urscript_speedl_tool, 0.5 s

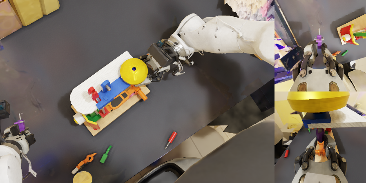R -9 869 272, -78 10 -61, -62 1 79, 22. L -317 823 107, -12 87 48, 97 0 25, 12. Camera 1001, 0 96 27, 100 0 0

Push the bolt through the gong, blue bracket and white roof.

speedl(in_tool([0.025, 0.000, -0.003, 0.00, 0.00, 0.00]), a=5) # right
rq_move(255) # right
speedl(in_tool([0.000, 0.000, 0.000, 0.00, 0.00, 0.00]), a=5) # left
rq_move(255) # left
